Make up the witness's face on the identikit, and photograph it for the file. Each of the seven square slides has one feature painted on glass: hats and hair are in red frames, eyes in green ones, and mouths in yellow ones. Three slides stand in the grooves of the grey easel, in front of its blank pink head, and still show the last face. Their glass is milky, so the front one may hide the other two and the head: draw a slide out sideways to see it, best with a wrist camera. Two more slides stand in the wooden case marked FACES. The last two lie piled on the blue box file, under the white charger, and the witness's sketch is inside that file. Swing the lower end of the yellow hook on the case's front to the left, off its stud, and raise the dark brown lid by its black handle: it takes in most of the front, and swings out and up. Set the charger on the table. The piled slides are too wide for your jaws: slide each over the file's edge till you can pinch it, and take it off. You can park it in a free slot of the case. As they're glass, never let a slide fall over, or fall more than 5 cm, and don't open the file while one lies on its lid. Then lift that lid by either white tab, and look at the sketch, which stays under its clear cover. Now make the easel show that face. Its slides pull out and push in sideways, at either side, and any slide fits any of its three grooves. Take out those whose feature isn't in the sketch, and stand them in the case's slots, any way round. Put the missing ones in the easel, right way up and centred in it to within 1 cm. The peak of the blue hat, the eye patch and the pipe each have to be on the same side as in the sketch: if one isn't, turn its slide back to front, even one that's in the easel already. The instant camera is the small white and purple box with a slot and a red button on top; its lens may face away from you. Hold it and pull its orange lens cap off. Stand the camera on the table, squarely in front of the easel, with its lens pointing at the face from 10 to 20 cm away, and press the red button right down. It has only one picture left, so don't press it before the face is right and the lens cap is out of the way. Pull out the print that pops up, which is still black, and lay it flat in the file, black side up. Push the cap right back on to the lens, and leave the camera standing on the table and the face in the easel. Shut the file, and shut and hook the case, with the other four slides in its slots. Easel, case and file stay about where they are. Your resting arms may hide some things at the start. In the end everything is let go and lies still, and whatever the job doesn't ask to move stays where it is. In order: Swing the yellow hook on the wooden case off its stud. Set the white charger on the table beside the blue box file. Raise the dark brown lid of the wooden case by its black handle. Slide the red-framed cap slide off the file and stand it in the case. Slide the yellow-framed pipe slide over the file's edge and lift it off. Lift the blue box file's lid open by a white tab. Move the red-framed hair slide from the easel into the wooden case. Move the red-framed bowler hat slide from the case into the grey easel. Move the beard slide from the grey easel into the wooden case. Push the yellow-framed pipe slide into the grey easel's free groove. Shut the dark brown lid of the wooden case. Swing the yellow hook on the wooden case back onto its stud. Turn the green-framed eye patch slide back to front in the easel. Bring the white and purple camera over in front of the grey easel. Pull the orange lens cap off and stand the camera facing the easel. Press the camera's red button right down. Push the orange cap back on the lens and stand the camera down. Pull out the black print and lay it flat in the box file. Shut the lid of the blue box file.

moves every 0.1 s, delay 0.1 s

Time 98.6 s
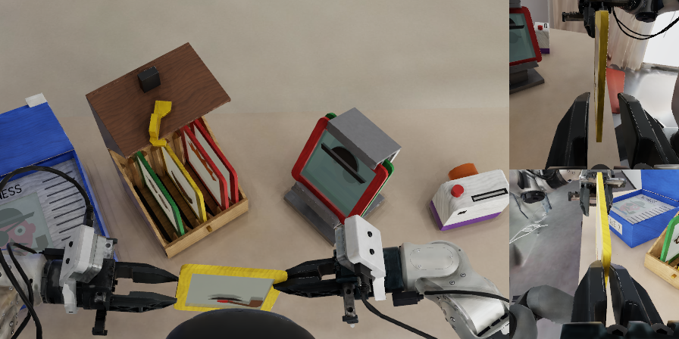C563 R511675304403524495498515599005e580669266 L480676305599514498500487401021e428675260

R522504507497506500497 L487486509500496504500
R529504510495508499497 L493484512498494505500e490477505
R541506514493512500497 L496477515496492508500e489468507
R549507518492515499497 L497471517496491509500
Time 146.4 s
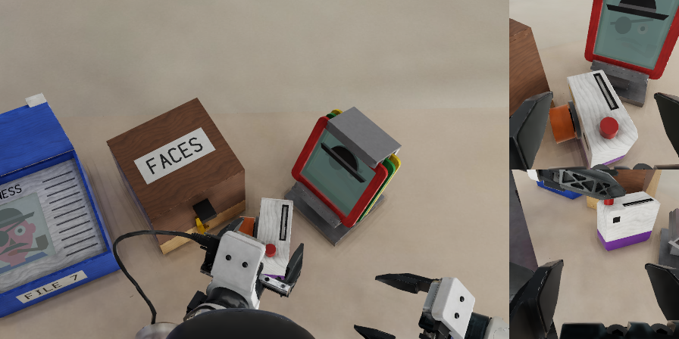C563 R540694304412531536538503592066e582667243 L510691327541534585590499457079e459695272

R505495504 L503501497
R505495504 L505500497
R505495504 L505499498
R504496503 L504499498
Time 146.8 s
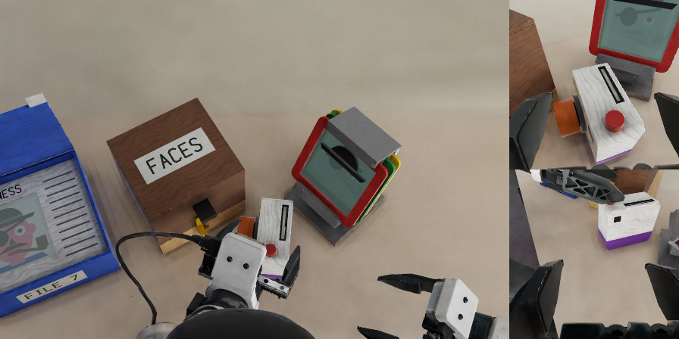C563 R541693304412531536538501592066e582667243 L510691326540535585590501457079e459695272

R503497502 L503499499
R501499501
hold
hold
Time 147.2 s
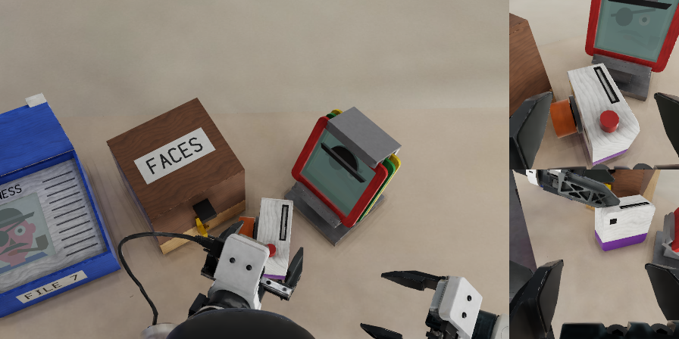C563 R541693305412531537539501592066e583667243 L511691326541535584590501456079e459695272

hold
L501508502
L501517503
L501521505
L501518505501500499500
L501514505
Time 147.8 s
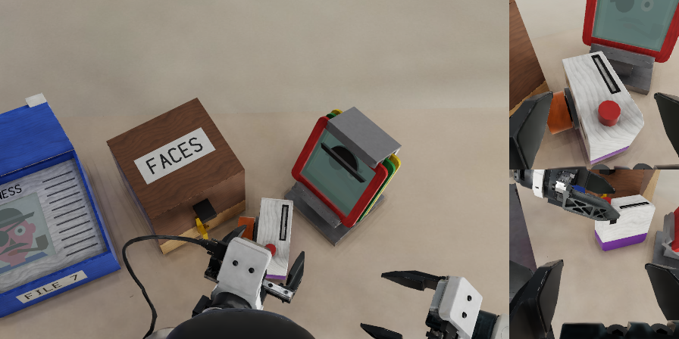C563 R541693305412531537539501592066e583667243 L512697327542536584589500455079e458695270

L500509503
L498505502
L498502501
L498500501501499501460
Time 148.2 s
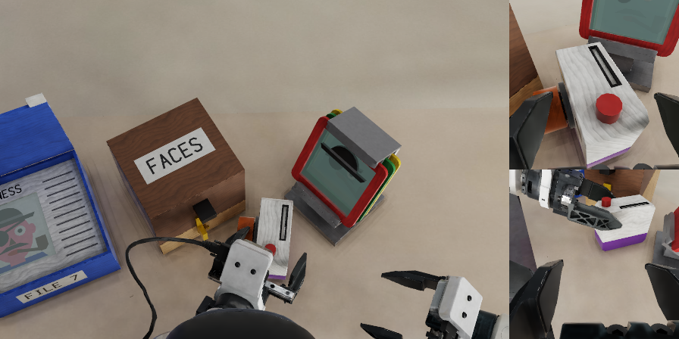C563 R541693305412531537539501592066e583667243 L512700328543535584589499455079e457695269

L498500501501499501460
L498501501500500501460
L498501501500500501460
L499500500500500500460
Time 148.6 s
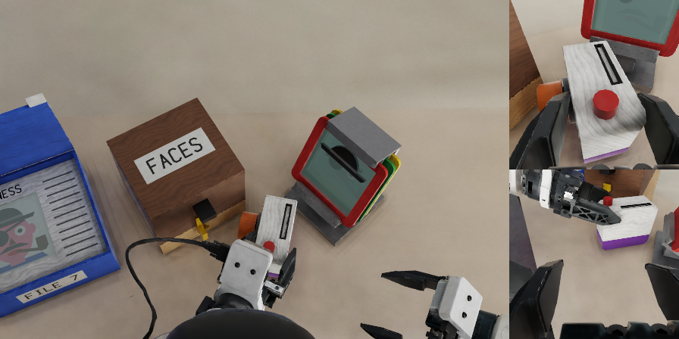C563 R541693305412531537539501592066e583667243 L512700328542535584589500455052e457695269

L499500500500500500460
L499500500500500500460
L498492499
L496484497
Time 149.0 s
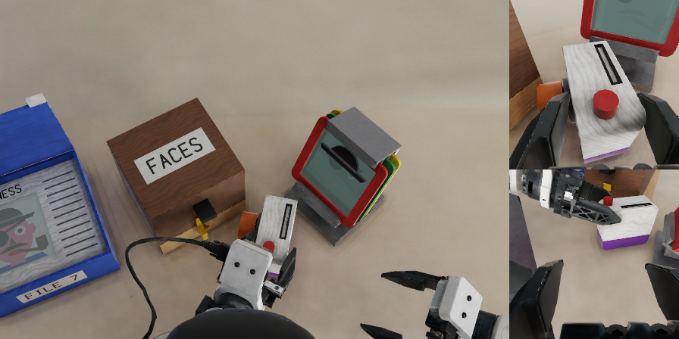C563 R541693305412531537539501592066e583667243 L512700328542535584589500455051e456695269

L497485497
L500488499501500498460
L502491501502500497460
L502492502502500497460
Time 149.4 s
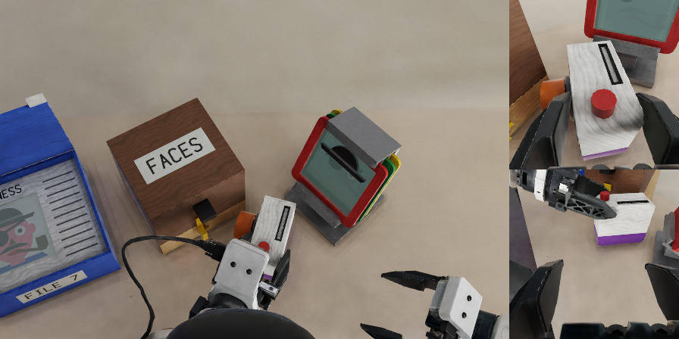C563 R541693305412531537539501592066e583667243 L510698327541538583589502455050e456695270

L502492502502500497490
L502492502502499497490
L501493502
L501496501
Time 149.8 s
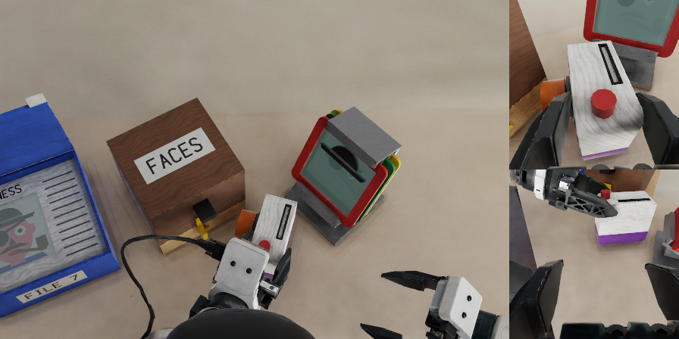C563 R541693305412531537539501592066e583667243 L511697327542536583589501455050e457695270

L501498501
L500499500
hold
hold
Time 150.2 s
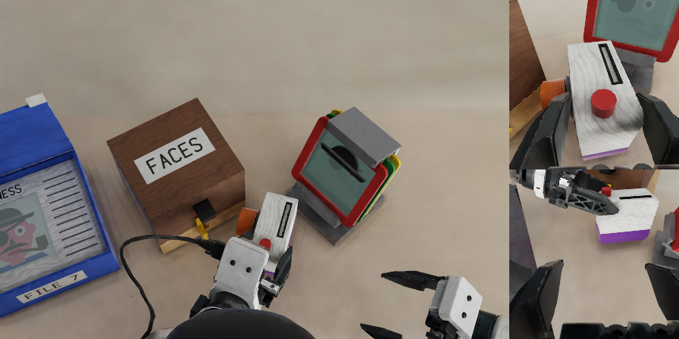C563 R541693305412531537539501592066e583667243 L511696327542535584589500455049e454694270

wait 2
L500498494501512500490
L499496488502525500490
L500495482502533499490
L502494481501534497490
R479499500500488499500 L503494480500534496490
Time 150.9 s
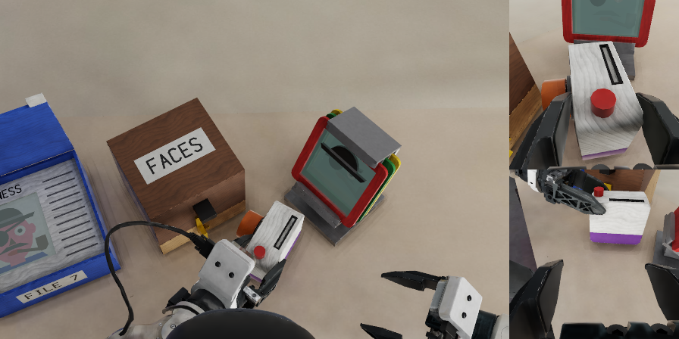C563 R541693305412531537539501592066e582668246 L510696322567535565569502428049e443688270

R457498500500475499500 L500495481500533498490
R442502496499467497500 L495496481500532499490
R440508490496466496500 L493494480500533499490
R462511490495478496500 L491494479501533499490
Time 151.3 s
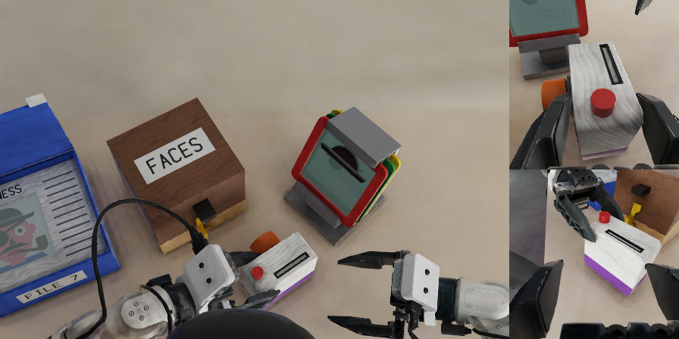C563 R524690306405532506505496600066e581671256 L510696313588535531533500406049e434679271

R484510492495490497500 L489494480502533499490
R498508495496498498500 L486498481501533500490
R498502498 L484502482501533501490
L487510490500520501490
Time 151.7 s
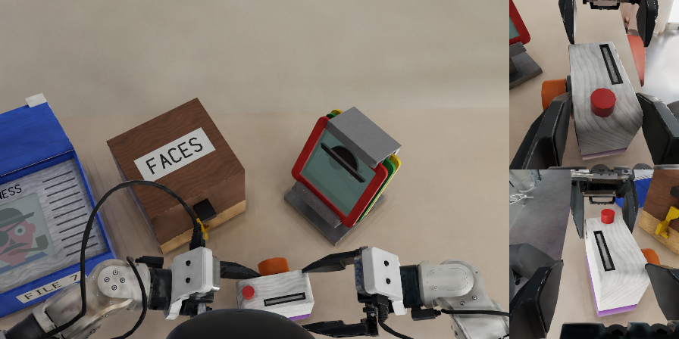C563 R520693305406535497497501600066e579673262 L507695305593535491490501400049e432675273

L491516498500507500490
L495511503
L497503504
L497499505499498500516
